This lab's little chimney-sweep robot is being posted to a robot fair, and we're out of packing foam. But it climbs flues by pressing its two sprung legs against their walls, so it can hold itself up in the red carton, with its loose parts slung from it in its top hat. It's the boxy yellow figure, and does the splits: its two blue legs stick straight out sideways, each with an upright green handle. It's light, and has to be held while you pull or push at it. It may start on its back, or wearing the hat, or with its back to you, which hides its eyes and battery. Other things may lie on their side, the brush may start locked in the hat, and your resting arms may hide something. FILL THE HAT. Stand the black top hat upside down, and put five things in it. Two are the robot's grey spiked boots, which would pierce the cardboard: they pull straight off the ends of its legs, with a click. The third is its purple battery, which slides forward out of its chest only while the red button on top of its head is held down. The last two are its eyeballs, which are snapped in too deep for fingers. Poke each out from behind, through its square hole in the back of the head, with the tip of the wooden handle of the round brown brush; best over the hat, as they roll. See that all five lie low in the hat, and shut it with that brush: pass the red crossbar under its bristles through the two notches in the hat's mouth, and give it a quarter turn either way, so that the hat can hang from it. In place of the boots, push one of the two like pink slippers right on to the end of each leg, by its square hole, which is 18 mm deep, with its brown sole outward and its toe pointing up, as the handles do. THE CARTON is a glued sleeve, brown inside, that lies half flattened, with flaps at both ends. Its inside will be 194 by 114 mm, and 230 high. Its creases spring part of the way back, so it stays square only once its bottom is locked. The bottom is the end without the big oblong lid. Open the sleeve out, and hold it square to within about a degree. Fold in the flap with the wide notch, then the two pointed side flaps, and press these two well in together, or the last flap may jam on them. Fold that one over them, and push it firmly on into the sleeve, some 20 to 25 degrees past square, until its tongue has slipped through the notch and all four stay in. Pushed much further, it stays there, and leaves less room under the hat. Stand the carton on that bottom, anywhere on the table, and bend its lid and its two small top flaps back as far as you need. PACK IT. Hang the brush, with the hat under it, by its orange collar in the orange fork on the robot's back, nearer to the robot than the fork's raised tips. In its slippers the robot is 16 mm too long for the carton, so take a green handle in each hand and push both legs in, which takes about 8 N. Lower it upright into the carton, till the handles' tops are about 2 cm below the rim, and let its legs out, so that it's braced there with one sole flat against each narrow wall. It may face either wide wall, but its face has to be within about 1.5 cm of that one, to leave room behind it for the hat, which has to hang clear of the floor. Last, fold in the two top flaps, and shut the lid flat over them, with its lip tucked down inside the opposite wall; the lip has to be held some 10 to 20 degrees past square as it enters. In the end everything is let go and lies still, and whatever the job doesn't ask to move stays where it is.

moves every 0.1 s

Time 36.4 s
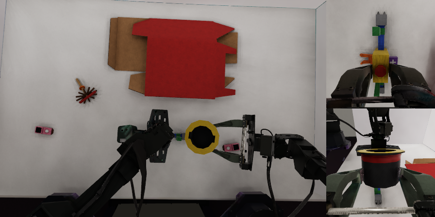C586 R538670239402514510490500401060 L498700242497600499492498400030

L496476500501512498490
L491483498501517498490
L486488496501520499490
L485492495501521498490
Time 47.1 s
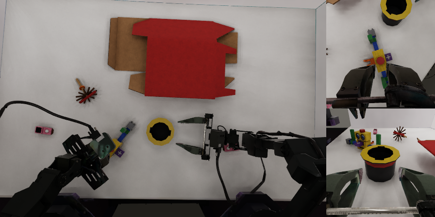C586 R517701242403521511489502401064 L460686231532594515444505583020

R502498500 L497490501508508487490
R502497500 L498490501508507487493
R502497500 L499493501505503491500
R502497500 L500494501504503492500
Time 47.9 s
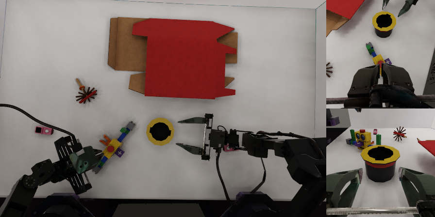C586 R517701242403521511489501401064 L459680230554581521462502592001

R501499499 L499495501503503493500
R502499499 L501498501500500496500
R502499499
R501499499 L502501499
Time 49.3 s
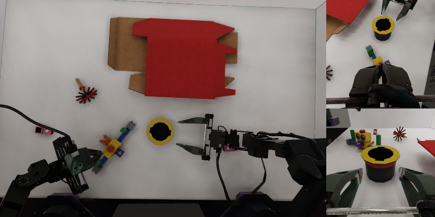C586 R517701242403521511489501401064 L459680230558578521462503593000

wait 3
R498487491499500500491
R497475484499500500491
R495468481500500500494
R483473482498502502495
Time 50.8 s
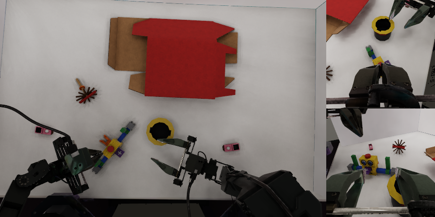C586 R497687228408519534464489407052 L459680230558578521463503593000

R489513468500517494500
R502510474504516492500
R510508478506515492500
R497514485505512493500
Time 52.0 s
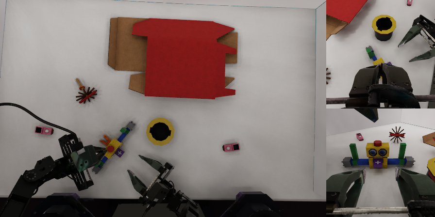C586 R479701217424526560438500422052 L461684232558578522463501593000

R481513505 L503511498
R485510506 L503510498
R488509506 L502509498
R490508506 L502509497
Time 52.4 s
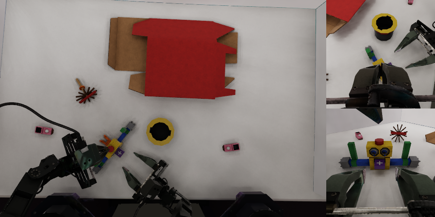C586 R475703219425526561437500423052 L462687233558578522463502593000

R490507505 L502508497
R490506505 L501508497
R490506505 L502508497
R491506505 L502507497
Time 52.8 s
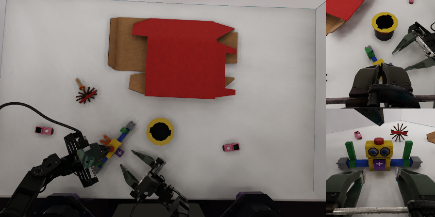C586 R473705220425526561437500423052 L463688233558578522463502593000

R493505503 L501506496
R494504502 L500504496
R496504501 L499504495
R496503500 L499503496
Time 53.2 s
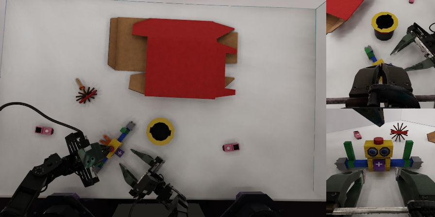C586 R473705221425526561437500423052 L463689233558578522462502593000

R496503500 L499503495
R496503500 L499502496
R496502500 L499502496
R496502500 L499502496
R496502500 L499502496
R496502500 L499502496
R496502501 L499502496
R496502501 L499502496
R497502500 L499502496
R498502500 L499502496
R498502500 L499502496
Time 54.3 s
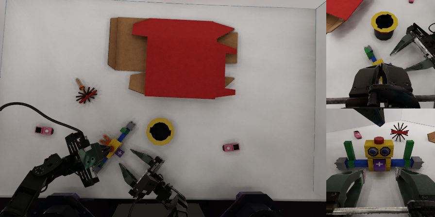C586 R472705221425526561437500423052 L463689233558578522463502593000

R497501500 L500502496
R498502500 L499502498
R498502501 L499502498
R497501500 L499501498
R497501500 L499501498
R498502500 L499502498
R497501500 L500501498
R497501500 L500501497
R498502500 L499501498
R497501500 L500501498
R497501500
R497501500 L499501498
R498502500 L499501498
R492503504 L500504497
R489504507 L500506496
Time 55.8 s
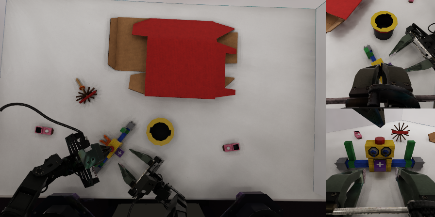C586 R471706221425526561437501422052 L463690232558578522463502593000

R487504508 L499507496
R491504507 L499506496
R492504504 L500505496
R491504504 L500505496
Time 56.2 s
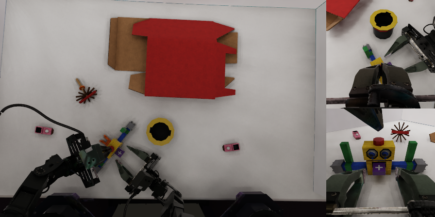C586 R469707224425526561437500423052 L463691232558578522463502593000

R491503504 L500505496
R492504505 L499505496
R491502506 L500504496
R492503504 L500504496
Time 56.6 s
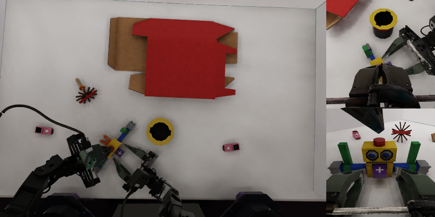C586 R467708225425526561437500423052 L463692232558578522462502593000

R494502502 L500503497
R496502501 L500503496
R497502500 L499502497
R497501500 L500502497
R497501500 L499502497
R497501500 L500502496
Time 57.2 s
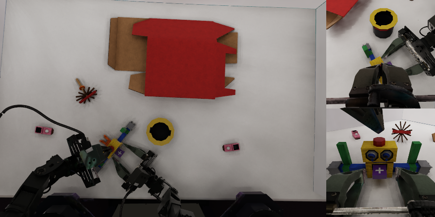C586 R466708226425526561437501423052 L463692232558578522462502593000

R497500500 L500501497
R498500500 L500502497
L500502497
L500502496
L500501497
L499501497
L500501497
L500501497
L500502497
L500501497
L500502497
L500502497
L500502497
L500501497
L500501497
L499501498
L500501498
L500501498
L500502497
L500501498
L500501498
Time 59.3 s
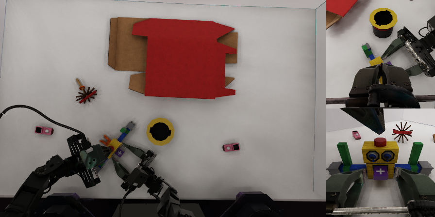C586 R466708226425526561437501422052 L463692231558578522462502593000

R500501500500500500460 L499501498
R500499500500500501460 L500501498
R500500500500500500461 L500501498
R500500500500500500477 L500501498
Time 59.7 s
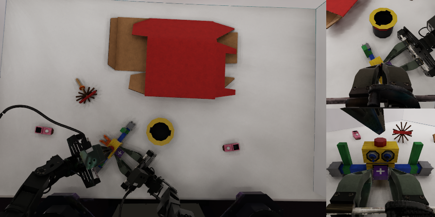C586 R466708226425526561437501422023 L463692231558578522462502593000

R500500500500500500477 L500501497
R500500500500500500477 L499501498
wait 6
L500502500
L500506500
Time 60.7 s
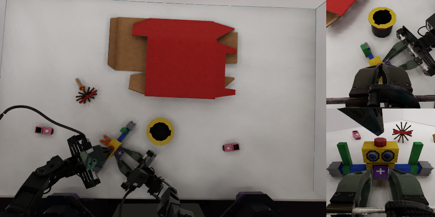C586 R466708226425526561437501422023 L463693231559578521463502593000

L500506500
L500507500
L499507501
L499506500
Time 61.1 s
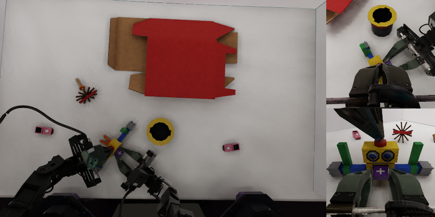C586 R466708226425526561437501422023 L463695231559578521463502593000

L499507500
L499508500
L500500500500500500500
L500500500500500500500
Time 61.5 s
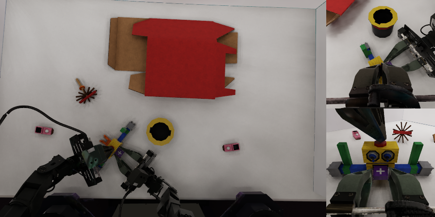C586 R466708226425526561437501422023 L464695232560577522463502593000

hold
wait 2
R502500498
R505500496
R506501495
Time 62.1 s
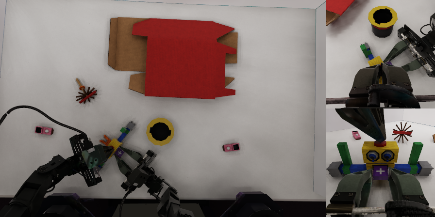C586 R466708226425525561437501422023 L464695232560577522463501593000

R507500493
R509500493
R509500492
R509500491
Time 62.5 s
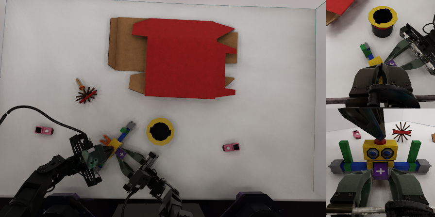C586 R468708224425525561437501422023 L464695232560577522463501593000

R509499492
R509499492
R509499492
R509499491
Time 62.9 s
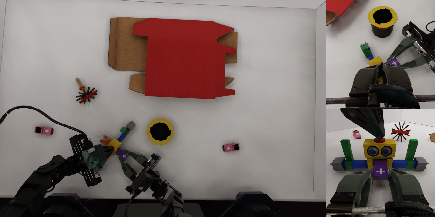C586 R470708223425525562437501423023 L464695232560577522463501593000

R509500492
R508501490
R509501490
R509501490
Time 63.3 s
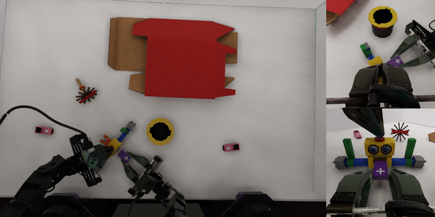C586 R472707221425524562437501423023 L464695232560577522463501593000

R508502492 L499502499
R506502494
R505503495
R504502496
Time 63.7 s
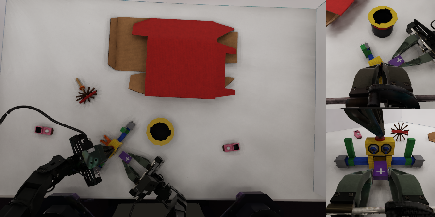C586 R472707221425524562437501423023 L464695232560577522463501593000

R504502495
R503503496
R503501498
R503501498
R502501497
R502502497
R502501498
R502501497
R502501497
R502501497
R502501497
R502501497
R502501498 L499501499
R502502498
R502501498
R502501497
R502501498
R502501497
R502501497
R502501497
R501501498
R504488497 L498484500
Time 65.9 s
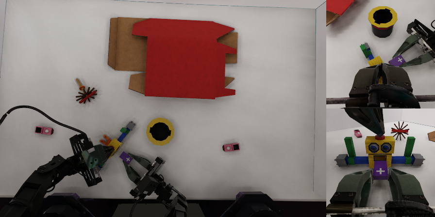C586 R473707220425525561437501422023 L464695231560577522463502593000

R505474495 L497467501499499501500
R503475495 L498472502
R501485496 L498484506503501501500
R501495497 L499493506
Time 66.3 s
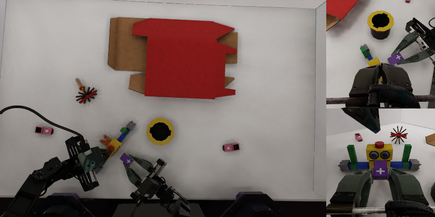C586 R474702220425525561437500423023 L463689230559578520464503593000

R501496498 L500494506
R501496498 L499494507
R500496498 L500495507
R500496498 L500495507
R500495498 L500495507
R500496498 L500495507
R500496498 L499495507
R500496498 L500495507
R500496498 L500495507
R500496498 L500495507
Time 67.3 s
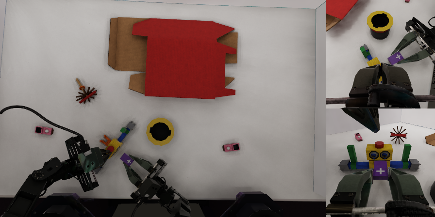C586 R474702219425526561437501423023 L463689230559578520464503593000

R500497498 L500495507
R499497498 L500495507
R499497498 L500496506
R500498499 L500498504
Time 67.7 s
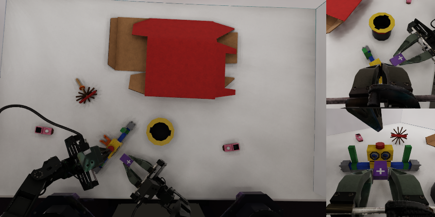C586 R474701219425525561437501422023 L463688231559578521463502593000

L499499502
L499499502
hold
hold
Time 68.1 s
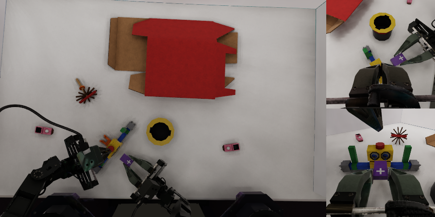C586 R474701219425525561437501422023 L463688231559578522463502593000

hold
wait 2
R501486498 L491487504497495504514
R503473497 L482474509494490507509
R505475501497499496490 L474470513493487509512
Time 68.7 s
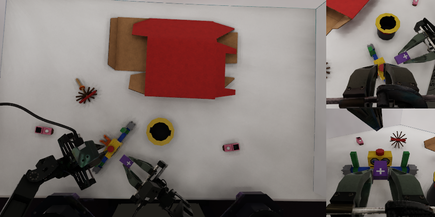C586 R475695219425526561437501422023 L459682233553581522454506588011

R507486505494497491490 L470473514493487511505
R507496507495498492490 L478483510496492508500
R510499511495499490490 L478483511496492508508
R509498510494498488490 L475480513493488509508
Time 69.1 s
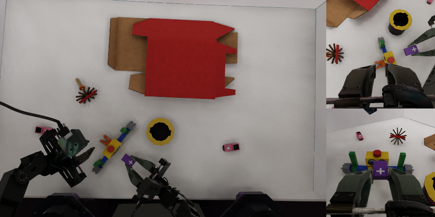C586 R477693220427538556440503420023 L451675237542588522441508580020

R506498508495498491490 L480484511495490507500
R508498510495498491490 L479482512495491508508
R509499509494497489490 L475479513494488509508
R507498508496498492490 L480483511495491507505
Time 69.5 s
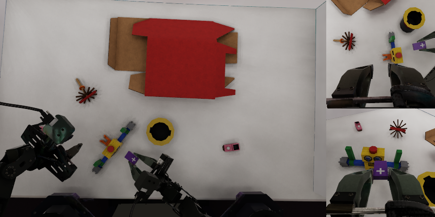C586 R480691223430551551443504418023 L443669241530593520430508571030

R507498510495499491490 L478483512495491508508
R507498510494498489490 L474480514494488509508
R505497510495498492490 L480484511495490507505
R504495513495499492490 L478483512495490507509
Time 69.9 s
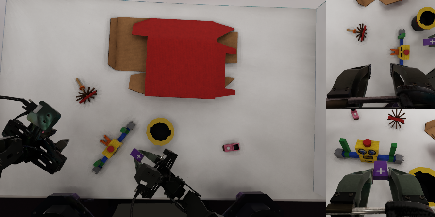C586 R484691224436562545446505416023 L435663244520597516420506560039

R503494513495498490490 L475480514493487508508
R501494511496498493490 L480484512495490507500
R502493512496498492490 L478483512494490507508
R503493513495498490490 L474479514493488509508
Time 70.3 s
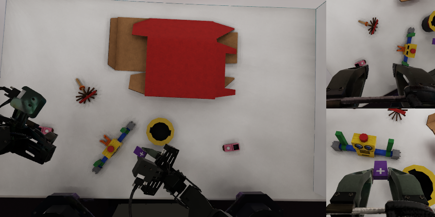C586 R487690226443572539451507413023 L428656247510599510412504548050

R501494512496499493490 L479484512495490507500
R502493514495500493490 L489492507498495504500
R503492515494499490490 L496497504
R505491517493498488490 L498499503
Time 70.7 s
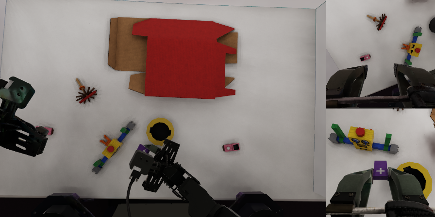C586 R489688229451582530454505411023 L424654249505600507409502542053

R507490519494498486490 L499499503
R506490518494497486490 L499500503
R506490517494498487490 L499499503
R507490518493497486490 L499500503
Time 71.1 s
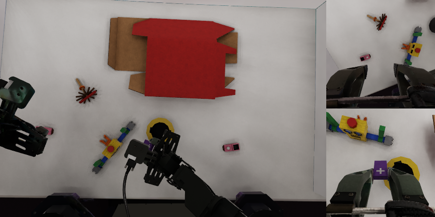C586 R493685233465591521459506409023 L424654249505600507409502542053

R509491519492497485490 L499500503
R510493520491497483490 L500500503
R511495520490497482490 L499500503
R510497519491497483490 L499500503
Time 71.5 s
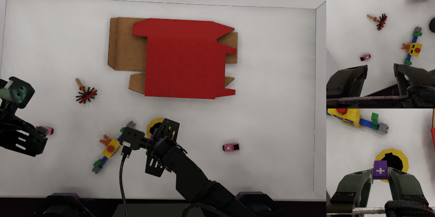C586 R498683237485598509465503406023 L424654249505600507409502542053

R509498518492497486490 L499500503
R506500515494498489490 L499500503
R504502514495498491490 L499500503
R501506511497499494490 L499500503
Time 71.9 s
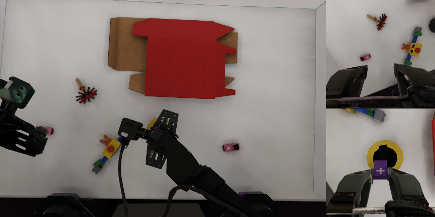C586 R501683240498600501468500405023 L424654249505600507409502542053

R499509510499500496490 L499500503
R498507508 L499499503
R497506507 L499500503
R496506507 L499500503
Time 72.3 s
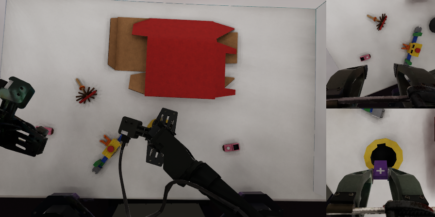C586 R502685241501600500469500405023 L424654249505600507409502542053

R496507506 L499499503
R497508506 L499500503
R498510505 L499499503
R498508505 L499499503
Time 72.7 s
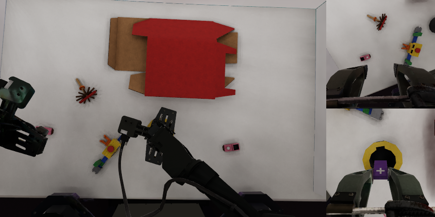C586 R501687242500600501470501405023 L424654249505600507409502542053

R499505504 L499500503
R500505503 L499500503
R500504504 L499500503
R499504503 L499499503
R499504503 L499499503
R500503503 L499499503
R499503503 L499499503
R500503504 L499499503
R499503503 L500500503
R500503503 L500500503
R500503503 L500500503
R500503503 L500500503
R499503503 L499500502
R500504504 L500500502
R500503503 L500500502
R499503503 L500500502
R499503503 L499500503
R499503503 L499500502
R499503503 L500500502
R500503503 L499500502
R500503503 L499500502
R499503503 L500500502
R499503503 L500500503
R500503503 L499500502
R499503503 L500500502
R500504503 L500500502
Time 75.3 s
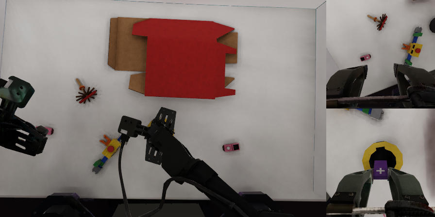C586 R501688242501600500470501405023 L424653249505600507409501542053

R499502503 L500500502
R499500503 L499500502
R499499503 L500500502
R498499503 L500500502
R498499503
R498499503 L499500502
R498498503 L500499502
R497507503
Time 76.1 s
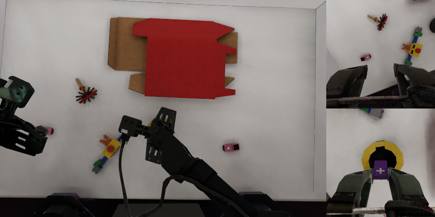C586 R501689242501600500469500405023 L424653249505600507409501542053

R498516503
R498514502
R500514501 L500499502
R501516500 L500500502
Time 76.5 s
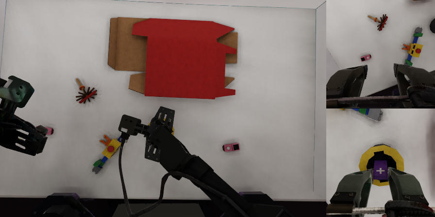C586 R500694243500600501469501405023 L424653250504600507409501542053

R502516499
R502512500
R502511499
R502510499
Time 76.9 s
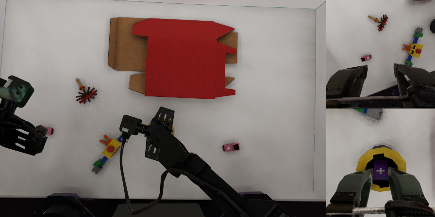C586 R500698243500600501469501405023 L424653250504600507409501542053

R502510499
R502510499
R502510499
R502507499
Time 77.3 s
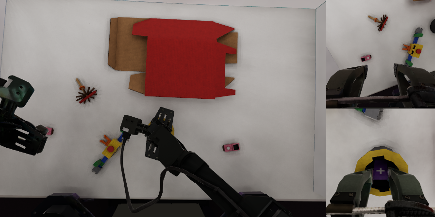C586 R500700243500600501469501405023 L424653250504600507409501542053

R502504499
R502502499
R502502499
R502502499
R502502499
hold
R502502499
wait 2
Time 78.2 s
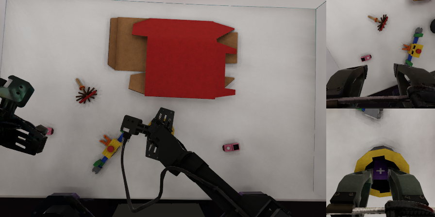C586 R500701243501600501469501405023 L424653250504600507409501542053

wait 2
R501499500500500500514 L487495507501498500500
R501498502500500500505 L475491514502495499500
R501497502 L474491513502494499500
R501497502 L471490515502494499500
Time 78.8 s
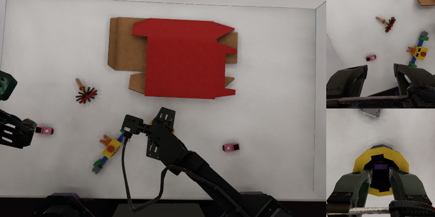C586 R501701243501600500468501405028 L417651254504599509407501536053

R499497501 L470488517503494499500
R499497501 L475490514502495499500
R499497501 L473489514502494499500
R498497501 L471487517502494499500
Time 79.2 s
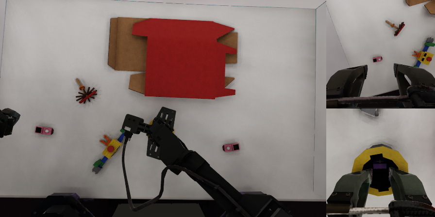C586 R501701243501600500468500405028 L407648259505599512404501529053

R498497501 L474489514502495499500
R498487501 L484493508
R498476501 L496496503
R497462502 L500497501
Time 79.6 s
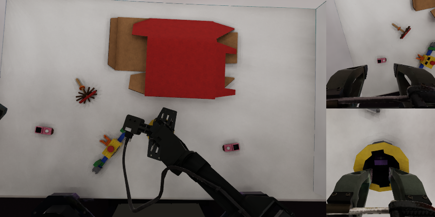C586 R503699242503600499468500405028 L402647262505599513403502524053

R495452504502499502500 L500497501
R494458504502499503500 L500497501
R479470500501502501511 L501497501
R465480496500506499511 L501497501
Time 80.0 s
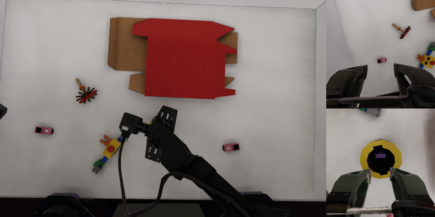C586 R500688243503600498464500407035 L402647262505599513403502525053

R457485492500506498507 L501497501
R456489489499506497509 L500497501
R455489489498506497508 L500497500
R458489491498506497505 L500497500
